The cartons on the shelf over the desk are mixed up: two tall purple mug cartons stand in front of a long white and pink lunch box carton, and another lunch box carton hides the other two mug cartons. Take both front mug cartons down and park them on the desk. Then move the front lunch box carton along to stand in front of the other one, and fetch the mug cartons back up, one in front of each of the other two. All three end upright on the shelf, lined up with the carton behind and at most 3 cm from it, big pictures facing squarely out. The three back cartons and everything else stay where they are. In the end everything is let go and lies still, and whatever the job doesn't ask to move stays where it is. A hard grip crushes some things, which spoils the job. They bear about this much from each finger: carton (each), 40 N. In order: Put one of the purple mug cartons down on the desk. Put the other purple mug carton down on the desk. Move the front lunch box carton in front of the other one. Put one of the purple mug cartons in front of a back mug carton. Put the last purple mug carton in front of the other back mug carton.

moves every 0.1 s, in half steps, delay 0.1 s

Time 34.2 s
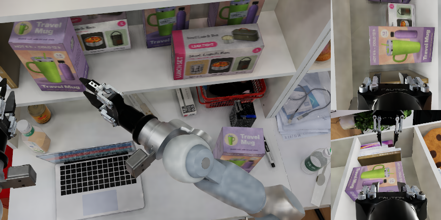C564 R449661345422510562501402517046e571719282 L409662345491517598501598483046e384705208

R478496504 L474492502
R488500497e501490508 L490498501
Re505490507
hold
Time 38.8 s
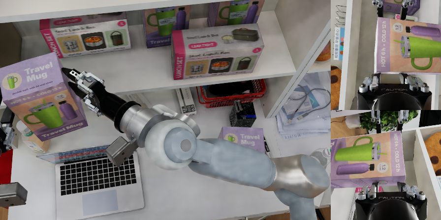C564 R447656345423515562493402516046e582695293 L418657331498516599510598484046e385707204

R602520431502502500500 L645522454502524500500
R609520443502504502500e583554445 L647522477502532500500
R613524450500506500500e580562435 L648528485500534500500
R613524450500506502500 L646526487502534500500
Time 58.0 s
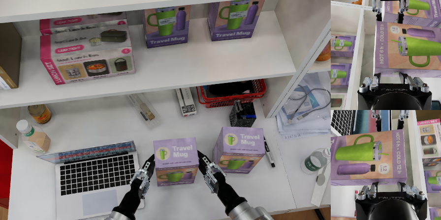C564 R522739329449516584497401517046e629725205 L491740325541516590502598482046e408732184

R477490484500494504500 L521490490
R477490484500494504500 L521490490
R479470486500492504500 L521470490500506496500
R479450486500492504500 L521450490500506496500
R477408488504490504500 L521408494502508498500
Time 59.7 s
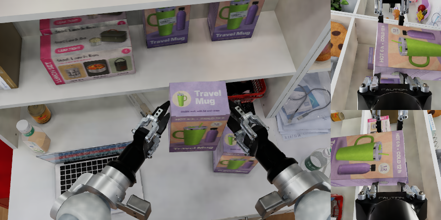C564 R536666336452515586500402517046e634713237 L504666334552514584503598482046e411723245

R594456522502520498500 L638458532500522500500
R596468526498520498500 L640470534498520500500e596470593
R598470531498520496500 L639472536498520502500e593466582
R577476557498514496500 L620478555498514502500
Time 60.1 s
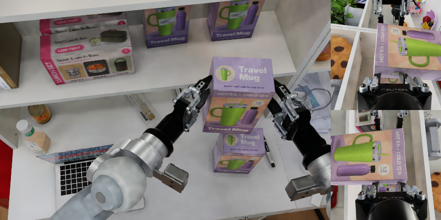C564 R559656343468515594502401517046e638708237 L528657344560514579502598482046e427716266

R557484583500508496500e503476530 L600484575500508500500
R519498608498498498500e489482555 L560498592500500500500
R487508621498490500500 L529506599498494502500e515452533
R471512626498486498500 L513510600498490502500e501448530
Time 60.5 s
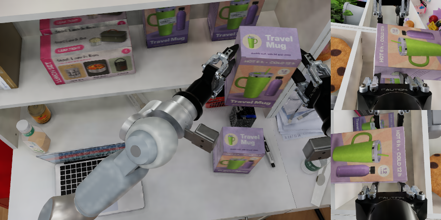C564 R572652363475515596501401516046e638703243 L540653363560513579502598482046e439709276

R465514625498484498500 L507512599500488502500
R464514617498486500500 L508512593498490502500
R466510609498488500500 L512508587498492500500e522456526
R468512588500488500500 L514510569500494500500e510460519
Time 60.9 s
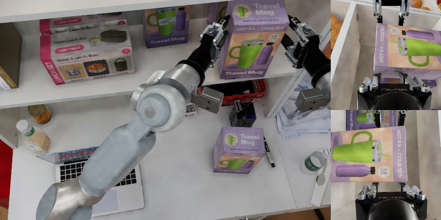C564 R569654389469517594498401517046e630702259 L538655385551514585504598482046e441701281

R470520570500490500500 L514518551500496502500
R475530536500492500500 L520526522
R477532508500494502500 L522528500
R484520497 L519518492e486492499
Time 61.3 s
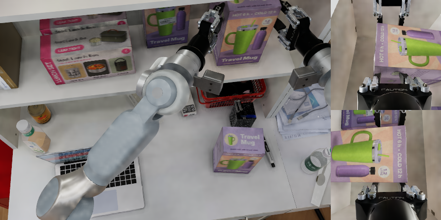C564 R568660401466517593498401517046e624702266 L536660396546515588504598481046e442696283

R488506495 L515504491e480482502
R500500498 L501500494
R516500499 L490500499
R520500500 L484500501
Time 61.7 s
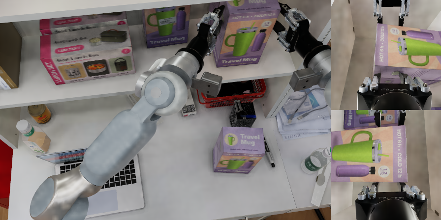C564 R568660401464517592498401517046e625703265 L536661396548514587504598482046e439695283

R524500502 L480498500e474486498
R514500501 L486498499e478486498
R508500501 L492498499
R504500500
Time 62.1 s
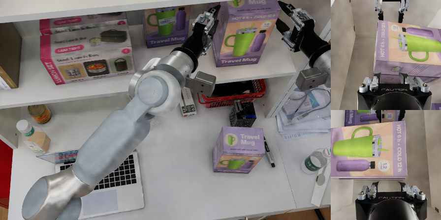C564 R571661402464517592498401517046e626702265 L534661396549514586504598482046e436694282

R504498500
hold
hold
hold
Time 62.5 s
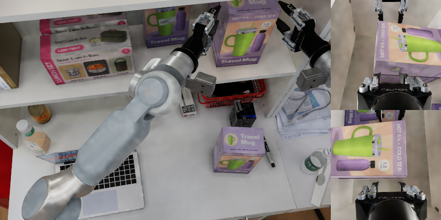C564 R571660402464516592498401517046e627702264 L534661396549514586504598482046e435694282

hold
R504500474500504498500 L502500476
R508500451500508498500 L504500450500504500500
R510498409500514496500 L512500409502510498500
R513500379500518496500 L510500380500512498500
R508500360503518494500 L516500361500514498500
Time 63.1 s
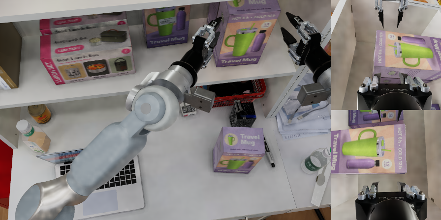C564 R575661389473517595499402518046e632703255 L534662383551514585504598481046e430697278

R506506358503518494500 L516496359502516496500
R504536366500514496500 L515530371502516498500
R505562376500510496500 L508558388502512500500
R505594394498506498500 L506590410500510500500e474576431
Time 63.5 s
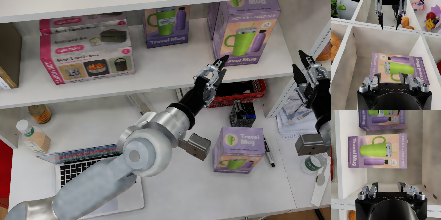C564 R579665362486517598499401517046e641704232 L536666357559513579503598482046e421705269

R506608408500504500500e458596364 L504606426500510500500e479582422
R507624420e433602352 L503620440498510500500
R509628424498500504500 L501622446500508502500
R507632438495498506500 L500630454498506502500
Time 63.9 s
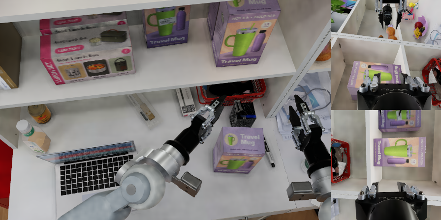C564 R580686344488515598498401515046e633718205 L537687343564512576502598482046e415719254

R507638448495496506500 L502632458498506502500
R507626464496492504500 L500622472e490540429
R506620474494492503500 L500612482e499534442
R507588487496496502500 L499582490
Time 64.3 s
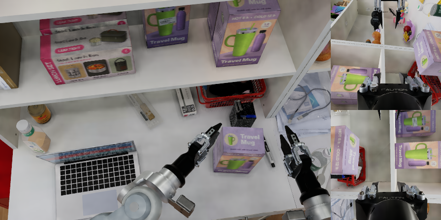C564 R580710335482515597500401516046e622722179 L537711336567512573501599483046e411727240

R503568492496496502500 L499562494
R502532496e503490490 L498530500
R504516498e504492496 L498514500
R498504500
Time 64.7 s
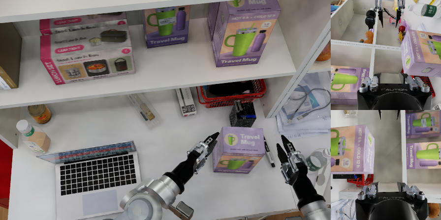C564 R581720334480517596500401517046e620720174 L537721335567513573501598482046e411730235

hold
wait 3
R497516506 L503516508500502500500
R495532514 L507534515
R490562517 L510564519498502500500
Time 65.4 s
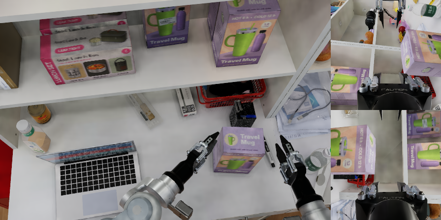C564 R581723335480517596500401517046e620721175 L537723336567513573501598482046e411730234

R488578519 L515580517
R491588513 L511588515
R493582509 L509584511
R493568507 L509568507
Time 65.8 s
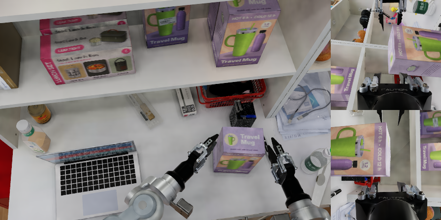C564 R579739338480516597500401517046e618725178 L539739339568512572501598482046e414733233

R495552506 L506556505
R484526503 L518528498
R472510502 L529512494
R464500499 L533498487
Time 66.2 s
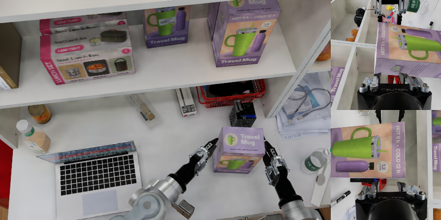C564 R576746339480517596500402517046e616727179 L542746339568513572501598482046e417735233

R462498499 L528502482
R468492497 L520494484
R472484496 L520486484
R474464494500494502500 L520464484498506498500
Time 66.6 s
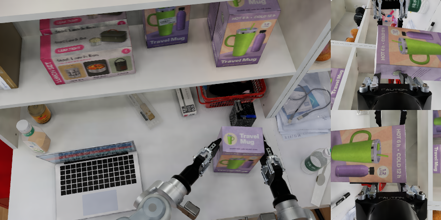C564 R575745340483517597500402518046e615728180 L543746339566514574500598482046e419736233

R474442496502494502500 L521442484500506498500
R476450496504494502500 L521450486502506496500
R476474496504494502500e510494503 L521474484502506496500e508506497
R476490496502494502500 L521492484500506498500e508508495
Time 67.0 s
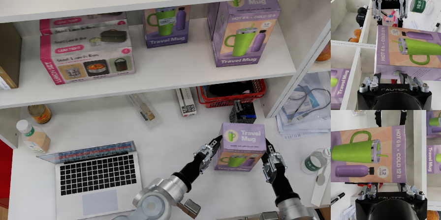C564 R574739340482518597500402518046e616728180 L542740340566514574500598482046e418735235

R476492496502494502500 L521492484498506496500
R478492496502494502500 L521490484500506496500
R476492496 L521492484
R476494494 L521492484
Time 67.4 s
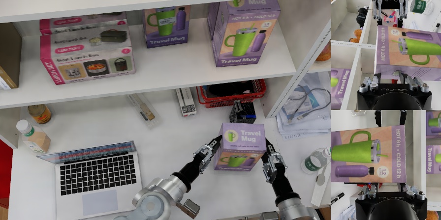C564 R574739340482517597500402517046e617727180 L542740339566514573500598482046e418735234

R476494494 L521492484
R476494496 L521494484
R476494496 L521492484
R476494496 L521492484
R478494496 L521492484
R478494496 L521492484
R476474496500494504500 L521474486
R476454496500494504500 L521454488
R476412496504494502500 L523414492500506498500
R476390496504494502500 L523390494500506500500
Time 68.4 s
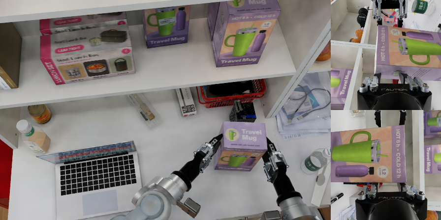C564 R574735339482519597501402519046e618726181 L542735340566515573499598480046e418734236

R474364496506494505500 L520364496504506498500
R474354496506492505500 L520354496504506496500
R464350497508490503500 L510352495504506496500
R458350498508488501500 L503354492504504498500
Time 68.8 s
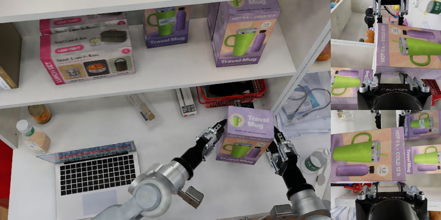C564 R573712340481519596503402520046e623725188 L542712342566516573498598480046e418729245

R440358499506484501500e548480597 L483360488502500498500
R428362500506482501500e552470615 L471364483504498496500e503472536
R410374500506478501500 L452378480504494498500e494476524
R398386501506476501500 L440388479502490498500
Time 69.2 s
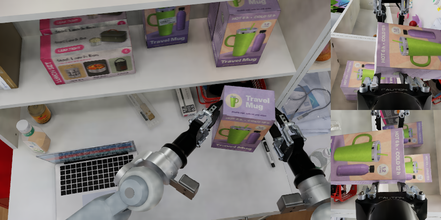C564 R565686341473518595503402519046e632721208 L533687344562516576499598481046e417722253

R385400502504474498500 L430400476502488498500
R379410503502472498500 L424410473502488498500
R377418503502472498500 L422416473502488498500e480482500
R377418503502472498500 L422418473502488498500e488484503
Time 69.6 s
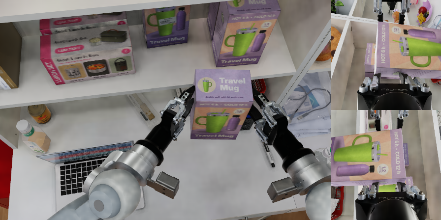C564 R545667344460517590500402518046e636711236 L514668343552515584502598481046e411715255

R383430528502476500500e435484645 L430430502502488498500
R389440553502480500500e418490637 L435438530502486500500
R412470583500490498500 L458470573500488502500
R435488603500500498500 L479490601500490502500e547502540
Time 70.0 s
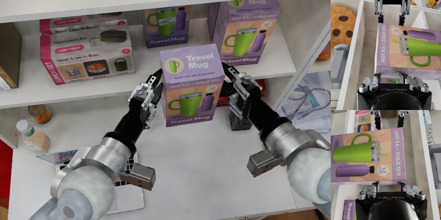C564 R527654354451516586498401517046e625706263 L496654348540514591505598483046e409710257

R450508612498504498500 L494510618498492502500e562510546
R454508614500504498500 L500510618496494500500
R457510607500504498500e427500556 L502512613496494502500
R459510599498504498500e427498550 L505512605498494502500
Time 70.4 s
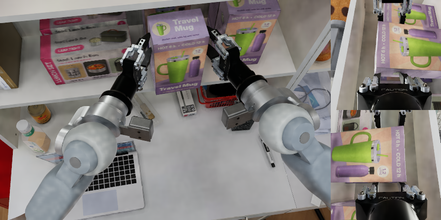C564 R521654379457516589498401516046e613703276 L491654372531515594505598483046e417709265

R461516575498502498500 L507518583498496502500e544496530
R465520557500500498500 L513522563498498502500e538504521
R469526527 L517528532
R474530504 L522532506
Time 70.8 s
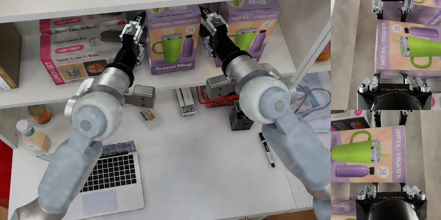C564 R519657395462517591497401517046e603703283 L488658389526516595505598482046e423708269

R482520494 L520520496
R487508493 L514508495
R500504496e496510496 L502504496
R514504501e503510492 L488504499
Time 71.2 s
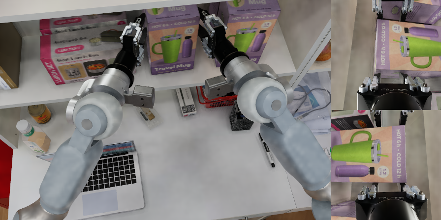C564 R519660396461516591497401516046e603705282 L487660390526516595505598483046e423709268

R520502504 L482504498
R522500504 L480502498
R512500503 L490500499
hold
